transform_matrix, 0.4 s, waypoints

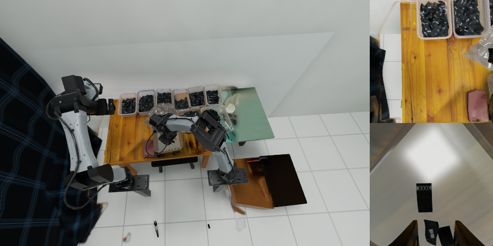R 232 48 494, 6 7 -100, 78 -62 0, 33. L 275 316 799, 51 3 -86, 2 -100 -3, 98. Camera -178 -47 1428, 49 -1 -87, -6 -100 -2
right matrix: 0.618 0.784 0.065 0.232 0.780 -0.621 0.075 0.048 0.099 0.004 -0.995 0.494; gripper: 0.033
left matrix: 0.860 0.017 0.509 0.275 0.001 -1.000 0.031 0.316 0.510 -0.026 -0.860 0.799; gripper: 0.098

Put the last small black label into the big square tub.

right matrix: 0.609 0.790 0.073 0.234 0.785 -0.614 0.086 0.050 0.113 0.005 -0.994 0.495; gripper: 0.034
left matrix: 0.860 0.017 0.510 0.275 0.001 -1.000 0.031 0.316 0.510 -0.026 -0.860 0.799
